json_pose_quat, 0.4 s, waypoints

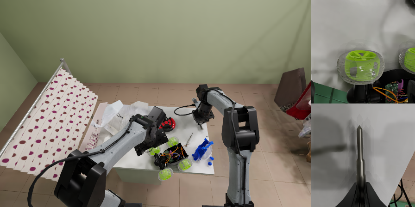R 438 -170 22, 3 1 -100, 21 -98 0, 8. L 256 91 98, 19 -7 -98, 42 -89 15, 97. Camera -84 54 788, 65 3 -76, 3 -100 -1
{"right": {"position": [0.438, -0.170, 0.022], "rotation": [0.002, -0.994, -0.105, -0.016], "gripper": 0.008}, "left": {"position": [0.256, 0.091, 0.098], "rotation": [0.058, 0.969, 0.223, 0.087], "gripper": 0.097}}

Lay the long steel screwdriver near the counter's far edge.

{"right": {"position": [0.442, -0.162, 0.052], "rotation": [0.002, -0.995, -0.103, -0.008], "gripper": 0.000}, "left": {"position": [0.256, 0.091, 0.099], "rotation": [0.056, 0.969, 0.226, 0.083], "gripper": 0.098}}
